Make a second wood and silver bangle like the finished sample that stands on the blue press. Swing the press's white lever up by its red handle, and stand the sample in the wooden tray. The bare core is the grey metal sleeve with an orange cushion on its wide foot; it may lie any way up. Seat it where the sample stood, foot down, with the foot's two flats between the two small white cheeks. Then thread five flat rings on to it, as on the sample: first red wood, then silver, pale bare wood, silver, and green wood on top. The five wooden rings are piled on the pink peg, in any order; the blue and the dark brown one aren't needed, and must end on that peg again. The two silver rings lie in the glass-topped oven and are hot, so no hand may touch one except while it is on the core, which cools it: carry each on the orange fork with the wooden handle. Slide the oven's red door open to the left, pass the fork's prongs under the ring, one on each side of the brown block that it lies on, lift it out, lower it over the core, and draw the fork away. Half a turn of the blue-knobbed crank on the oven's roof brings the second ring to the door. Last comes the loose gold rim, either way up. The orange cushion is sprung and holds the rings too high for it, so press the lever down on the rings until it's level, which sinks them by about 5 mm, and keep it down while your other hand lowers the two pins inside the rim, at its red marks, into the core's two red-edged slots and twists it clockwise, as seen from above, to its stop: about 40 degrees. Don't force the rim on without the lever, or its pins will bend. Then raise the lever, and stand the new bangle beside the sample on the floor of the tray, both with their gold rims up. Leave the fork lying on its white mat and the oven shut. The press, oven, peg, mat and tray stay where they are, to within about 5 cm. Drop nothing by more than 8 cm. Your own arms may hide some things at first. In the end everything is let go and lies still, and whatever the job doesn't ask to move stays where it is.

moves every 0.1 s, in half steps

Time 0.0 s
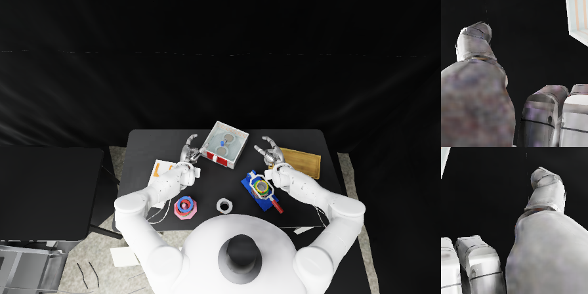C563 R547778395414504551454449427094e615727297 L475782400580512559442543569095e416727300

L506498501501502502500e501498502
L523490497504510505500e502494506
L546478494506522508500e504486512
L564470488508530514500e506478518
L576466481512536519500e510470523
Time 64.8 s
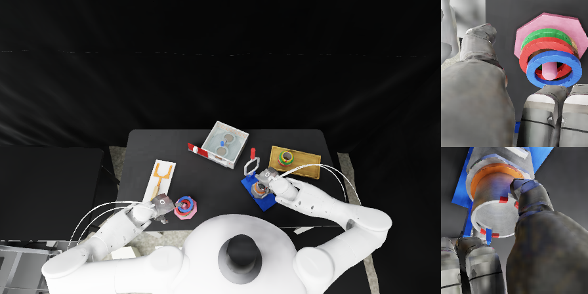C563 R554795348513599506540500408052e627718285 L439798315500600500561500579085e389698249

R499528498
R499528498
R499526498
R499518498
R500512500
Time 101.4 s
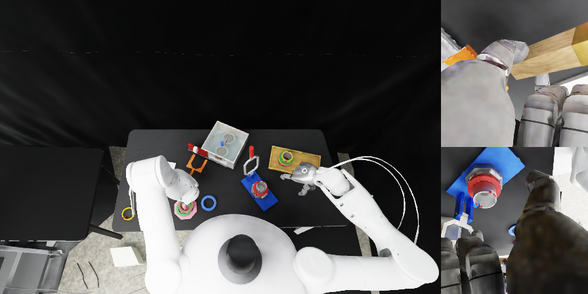C563 R581763338500600501566501425084e638701255 L459803352524597509411519542018e447678319

L631534466496518495500e566536520
L549514485499506498500e525514506
L507502499
hold
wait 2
L505504509
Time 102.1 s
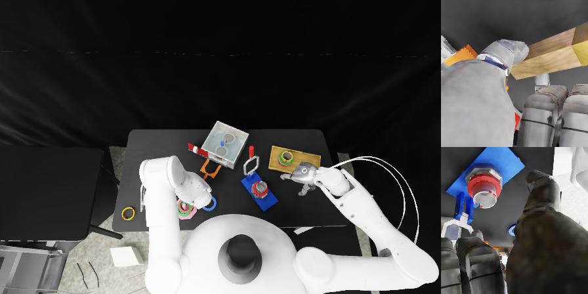C563 R581763338500600501566501425084e638701255 L470806350526596506414520547018e455682321

L508510517
L509512515
L509512518
L512510521501500502500
L514506522
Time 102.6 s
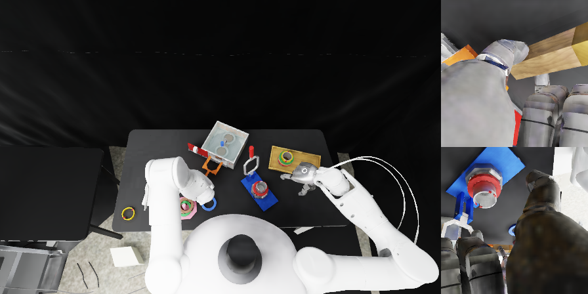C563 R581763338500600501566501425084e638701255 L473809355525596507414519547018e458685322

L509502511
L507500512
L513500520
L511502517
L509502515
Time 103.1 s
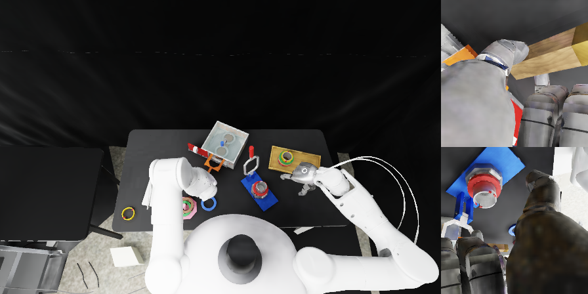C563 R581763338500600501566501425084e638701255 L476809360525596507414519547018e460686322

L513500520
L511500517e496506501
L509500515e496508501
L510500520
L511500517
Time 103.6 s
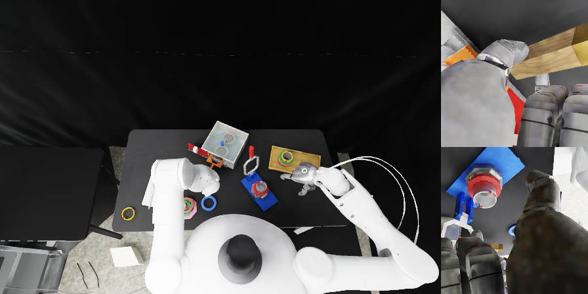C563 R581763338500600501566501425084e638701255 L479809365525596507414519547018e462688322

L511502517
L513502520
L509500515
L509500515
L513500520
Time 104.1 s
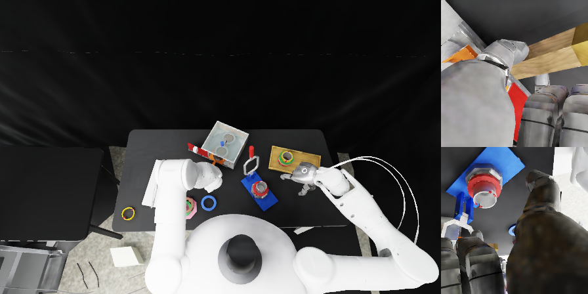C563 R581763338500600501566501425084e638701255 L482809370525596507414519546018e464689323

L511500517
L505494506
L500486500
L500480500
L500480500
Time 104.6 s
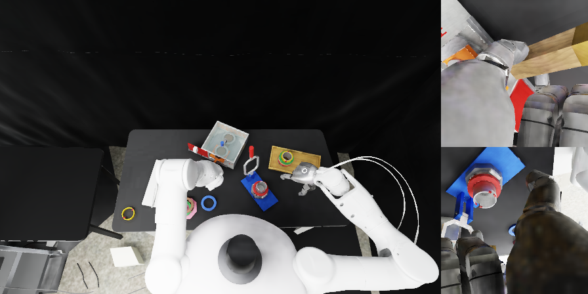C563 R581763338500600501566501425084e638701255 L483806371525597507414519547018e465687322

L499482498
L496484495
L490492487
L487498480
L486498478
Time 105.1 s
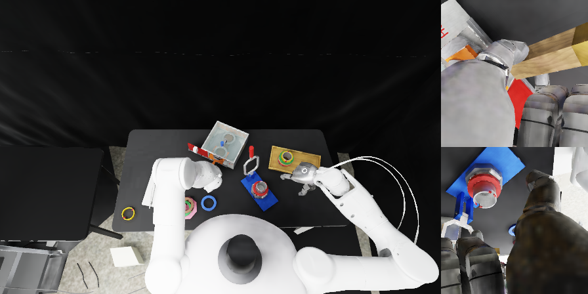C563 R581763338500600501566501425084e638701255 L481804367525597507414519547018e463684322

L487498480
L487498480
L486498478
L484498479
L486500478
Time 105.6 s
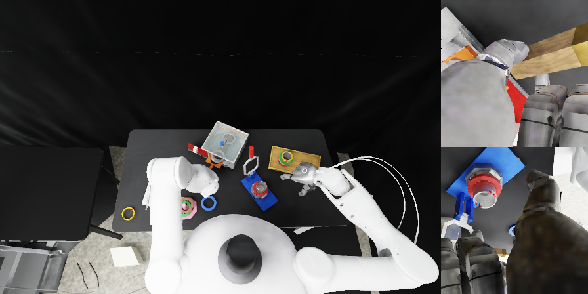C563 R581763338500600501566501425084e638701255 L477804361525597507414519547018e460682321

L486500478
L486498478
L486498478
L487498480
L486492483
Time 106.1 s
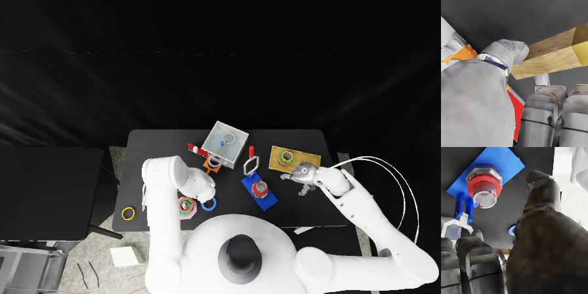C563 R581763338500600501566501425084e638701255 L474803355525597507414519547018e456680321

L486486483
L488484481
L491490489
L494484492
L494476492
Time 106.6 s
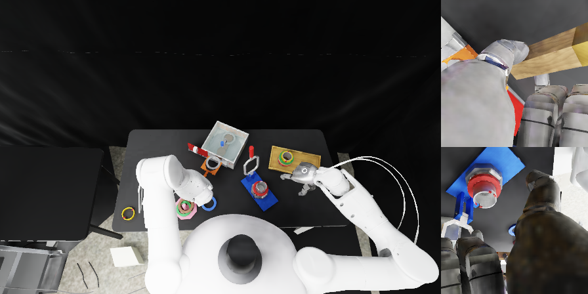C563 R581763338500600501566501425084e638701255 L471799351525597507414519547018e453676319

L492474493
L494476492
L494476492
L494476492
L494474492
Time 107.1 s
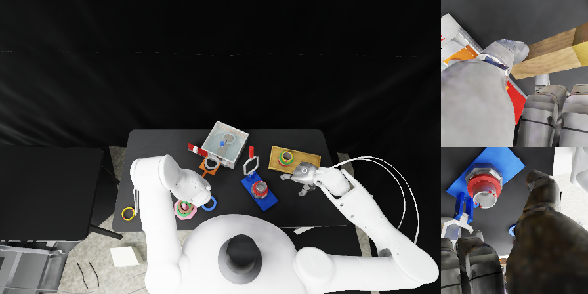C563 R581763338500600501566501425084e638701255 L470792348525596507414519547018e452670316

L494474492
L494476492e507472487
L493476491e509470485
L494474492
L495474494
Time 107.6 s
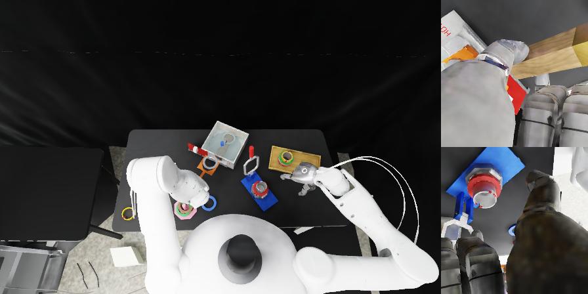C563 R581763338500600501566501425084e638701255 L468786346525597507414519547018e452663313

L498486497
hold
hold
hold
L503500500500504500500e499498498
L511498501502514499500e500498500
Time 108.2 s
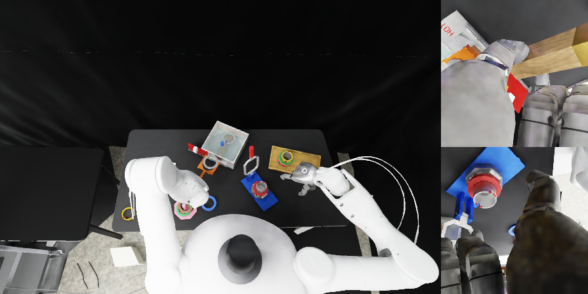C563 R581763338500600501566501425084e638701255 L469785346526596506415519549018e452661312

L521498501502526499500e502498499
L531498501502536499500e502498499
L536498497503544500500e503498500
L541500491503550500500e504498499
L543500484500552500500e504498499
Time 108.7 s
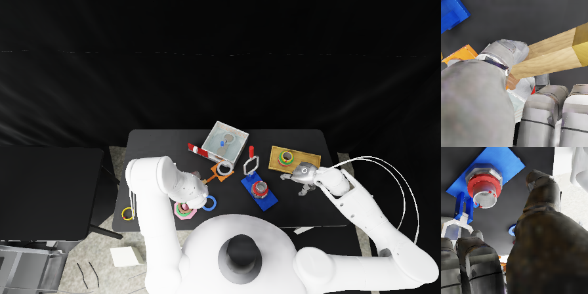C563 R581763338500600501566501425084e638701255 L478784345527596497442518579018e453661312

L540500479500554500500e502498499
L534500476501552502500e502498499
L530502474500546503500e504498499
L524502476498538501500e504498499
L517500479500528500500e502498499
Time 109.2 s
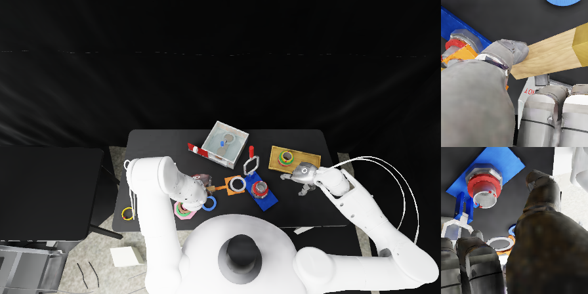C563 R581763338500600501566501425084e638701255 L487785338522597486480518596018e453660311

L510500487500516500500e500500500
L504500495500506500500e500500500
hold
hold
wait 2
L517506509500504500500e505508506
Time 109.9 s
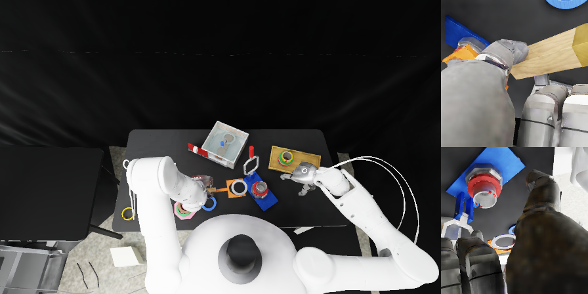C563 R581763338500600501566501425084e638701255 L488785338521597485485518597018e454662312

L558520526498512501500e510532520
L602532540498520501500e516558533
L622532547500520500500e518570536
L610524541500514500500e516568531
L570514524500508500500e511546517
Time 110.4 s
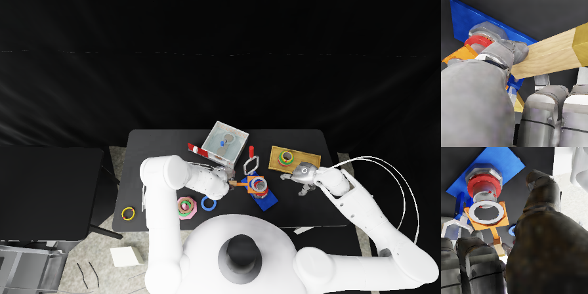C563 R581763338500600501566501425084e638701255 L514791349519597483500518598018e457675319

L526506508e505518506
L503502500
hold
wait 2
L502506499
L503510498
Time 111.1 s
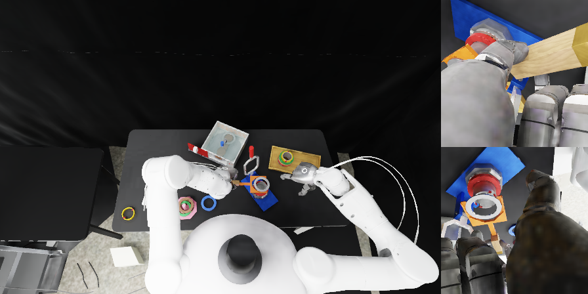C563 R581763338500600501566501425084e638701255 L516792349518597483500518598018e458677320

L504510495500500503500
L504510495
L503512498
L500510500
L500510500
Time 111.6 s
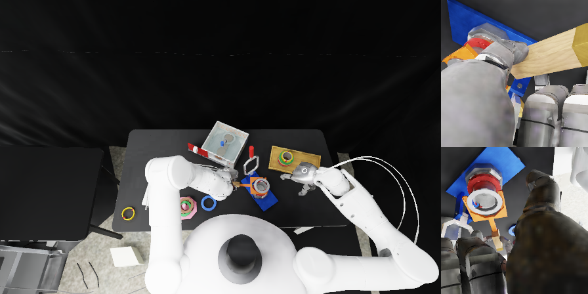C563 R581763338500600501566501425084e638701255 L516795349517597482500518598018e460679320

L500510500
L502510499
L502508499
L500514500
L500520500
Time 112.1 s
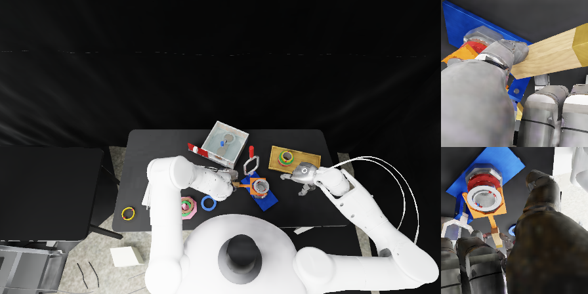C563 R581763338500600501566501425084e638701255 L516798349517597483500518598018e460682321

L500522497
L502522499
L502522499
L500520500
L488512501
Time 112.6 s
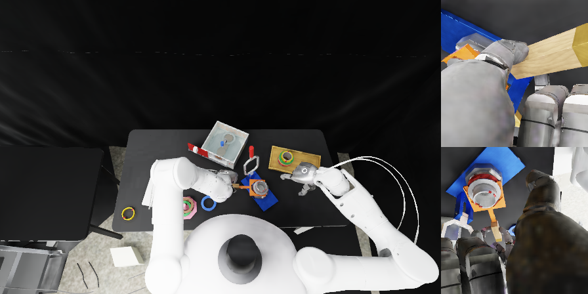C563 R581763338500600501566501425084e638701255 L516803349517597482500518598018e461686322

L477504500
L479500499
L478498502
L474498502e474500500
L478500502e476500498
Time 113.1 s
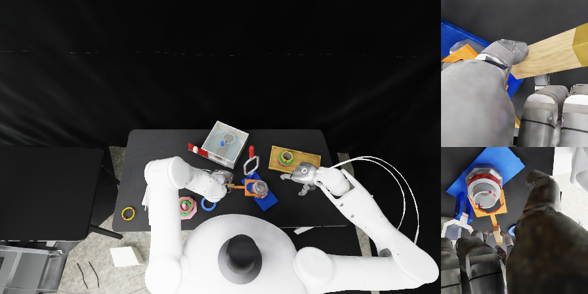C563 R581763338500600501566501425084e638701255 L510804349517597483500518598018e457686322

L477500500
L474500500
L480500503
L478496502
L477490500
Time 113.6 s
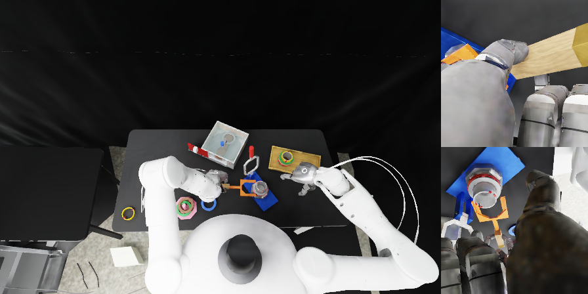C563 R581763338500600501566501425084e638701255 L503803349517597482500518598018e453684321

L484492502
L491484502
L493476501
L493472501
L493476501
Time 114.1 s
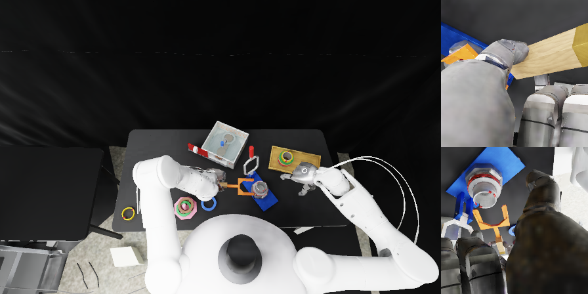C563 R581763338500600501566501425084e638701255 L501798349517597482500518598018e450679320

L494478502
L496474501
L496472501
L496474501
L497486500e506484495
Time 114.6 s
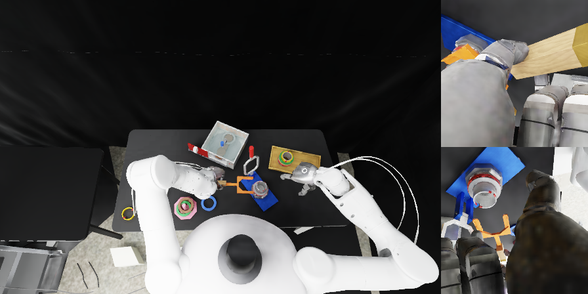C563 R581763338500600501566501425084e638701255 L499792349517597482500518598018e448674318

Le510492500
hold
hold
hold
L494518457490496490500e486512501
L484544378472484471500e454534503
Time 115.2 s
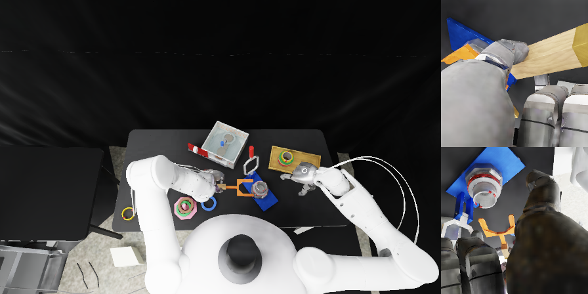C563 R581763338500600501566501425084e638701255 L499794341525594477499524597018e447675317

L484540368471482469500e447540501
L492516438486490485500e474520500
L498502491
hold
hold
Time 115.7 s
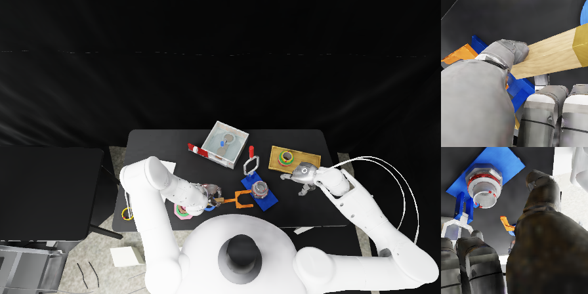C563 R581763338500600501566501425084e638701255 L497798329536589470495534594018e440679317

hold
L482504516501490502500e493502498
L433510560505462506500e467506490
L366518602507430512500e436512479
L303524608507404515500e417516468
L255528582504390518500e408520457
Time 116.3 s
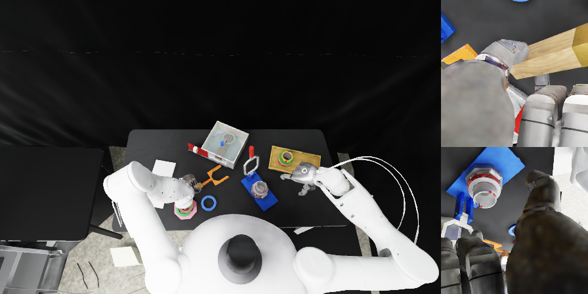C563 R581763338500600501566501425084e638701255 L462802349536593497439526575018e427682312

L236528538499390518500e409524449
L253526492498400517500e421522447
L305522464497420512500e440520453
L385514466498452507500e464512470
L458504485500484503500e487504490
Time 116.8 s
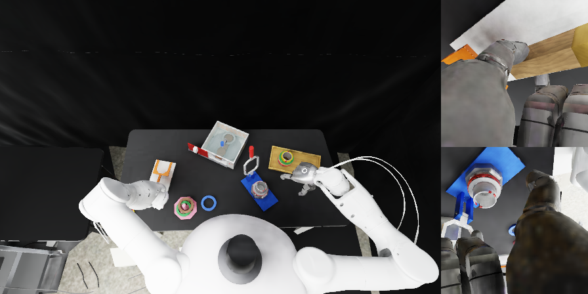C563 R581763338500600501566501425084e638701255 L413808346520597516403517516018e411687301

L493500498
hold
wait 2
L500512500
L500524500498498501500
L500516497
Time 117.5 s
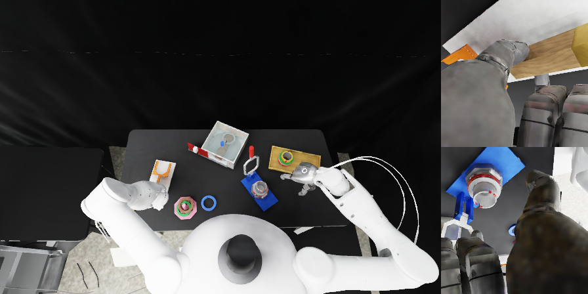C563 R581763338500600501566501425084e638701255 L412810346519597516403517515018e411689302

L500516497
L499522498e518514519
L500516500e520506520
L501510502
L500512500
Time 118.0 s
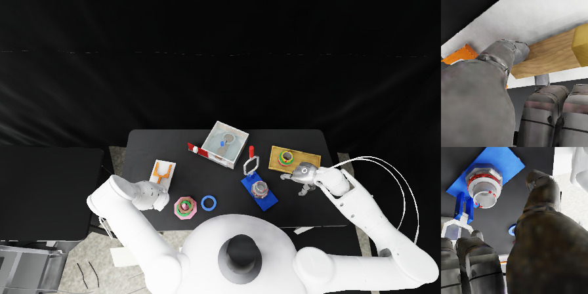C563 R581763338500600501566501425084e638701255 L412814346519597516402517515018e414691305

L502508499500500500510
L502502499500500500510
hold
hold
hold
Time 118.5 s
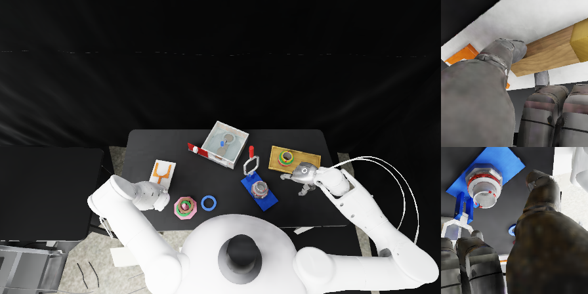C563 R581763338500600501566501425084e638701255 L412815346519597516402517515022e414692305

hold
L500500500498500501510
L500500500498500501510
L499500498500500500505
hold
hold
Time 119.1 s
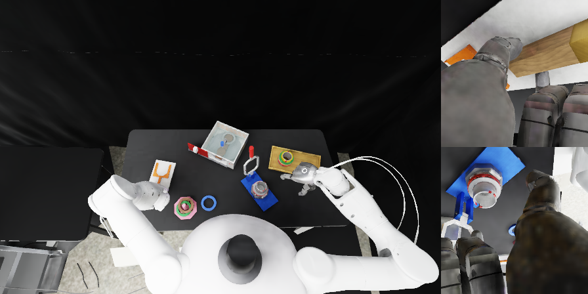C563 R581763338500600501566501425084e638701255 L413815346519597516402516515030e414692305

hold
L500488500500500500516
L500476500500500500516
L500472503500500500507
L500472500
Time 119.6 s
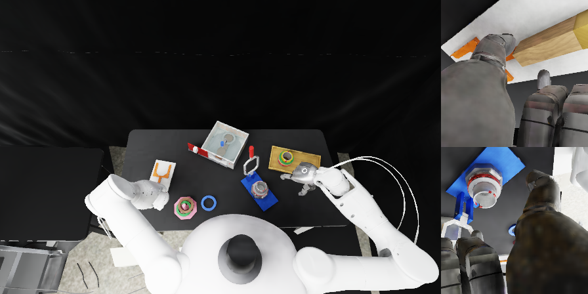C563 R581763338500600501566501425084e638701255 L413810346519597516402516515045e414688305

L500472500e511470501
L500472500e512470503
L502476503
L501490502
hold
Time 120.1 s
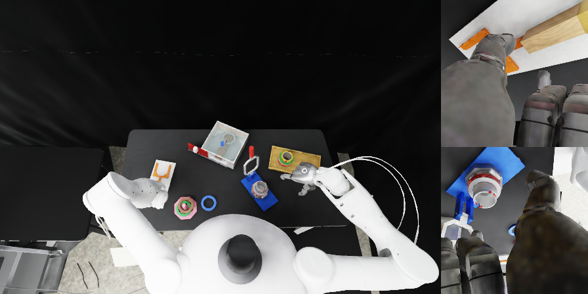C563 R581763338500600501566501425084e638701255 L413805346519597516402516515045e416682305

hold
hold
L514494525504508499500e508500507
L557478593514528499500e530500525
L622458666524552499500e559504543
L692438698533570497500e583508554
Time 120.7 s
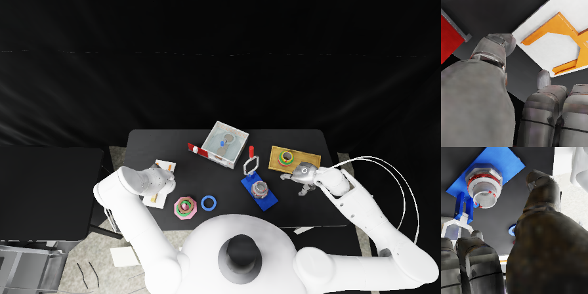C563 R581763338500600501566501425084e638701255 L432798372525594523411513544045e425683311

L750426688536578495500e599514555
L784422649532576493500e604520549
L776426597527566492500e598520538
L727438554521552491500e581518526
L638464521512532493500e550512512
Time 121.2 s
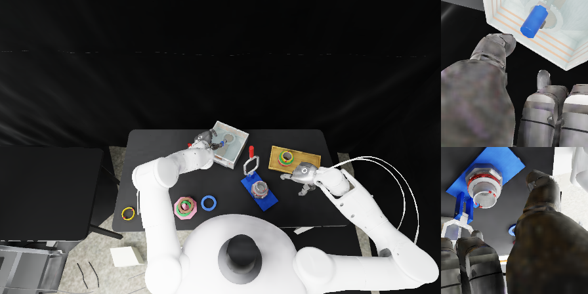C563 R581763338500600501566501425084e638701255 L497779403547585526452500588045e448687321

L551488503503512498500e518506504
L507498499
hold
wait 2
L500512503
L500524503
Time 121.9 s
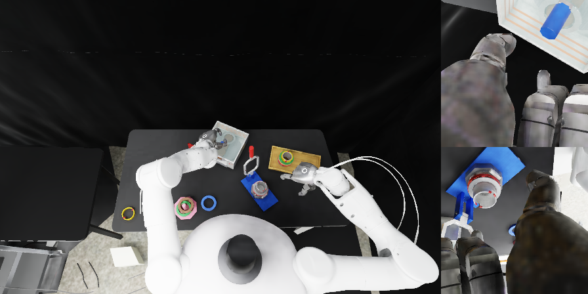C563 R581763338500600501566501425084e638701255 L501780404548584525455500589045e450689322

L502530499
L500528500
L500528503
L500518503
L502520499
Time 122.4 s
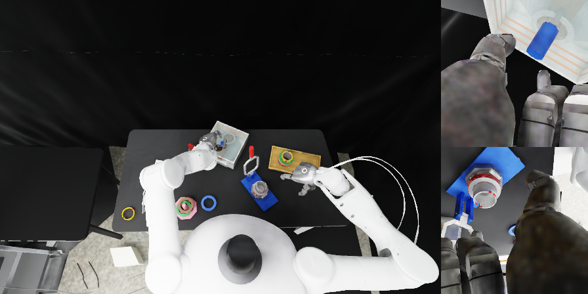C563 R581763338500600501566501425084e638701255 L500786404548584525455500589045e451694323

L502526499
L500528497
L500516500
L500506500500500500482
L502502499500500500482
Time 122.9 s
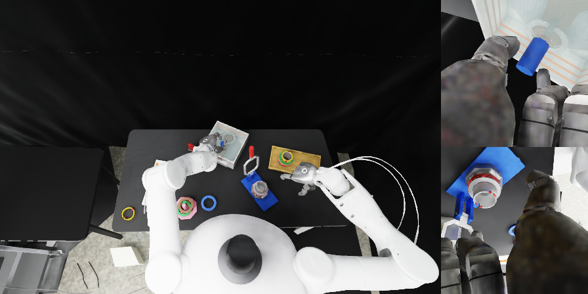C563 R581763338500600501566501425084e638701255 L500790404548584525455500589033e452698323

L502500499500500500495
hold
Le492506499
Le492506499
hold
